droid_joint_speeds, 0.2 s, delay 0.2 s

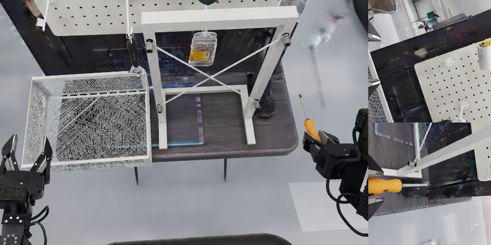R joints -8 -94 51 -135 -92 -8 -34, 384 -306 255, 75 13 -65, 6 -99 -13, 28. L joints 35 66 -16 -121 23 -16 47, 390 327 280, 100 2 -1, 1 -94 -34, 54. Camera 137 0 925, 41 -1 -91, -3 -100 0

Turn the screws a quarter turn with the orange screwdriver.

[0.15, -0.52, -0.53, -0.52, -0.72, -0.39, 0.05, 1.00, 0.00, 0.00, 0.00, 0.00, 0.00, 0.00, 0.00, 0.48]
